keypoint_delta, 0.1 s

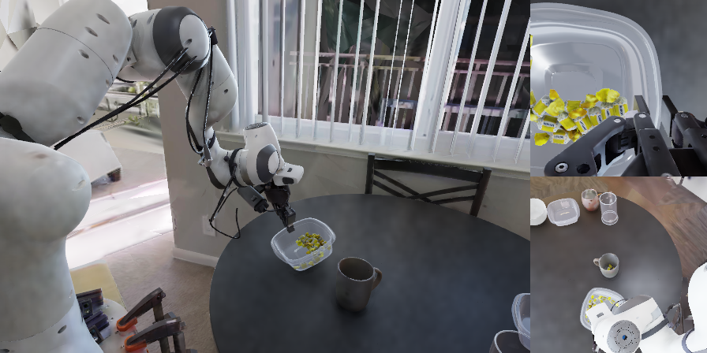R 84 593 928, 30 95 6, -39 7 92, 18. Camera 660, 1 42 91, 100 -2 0

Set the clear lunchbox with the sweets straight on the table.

R487489483498499517511497484
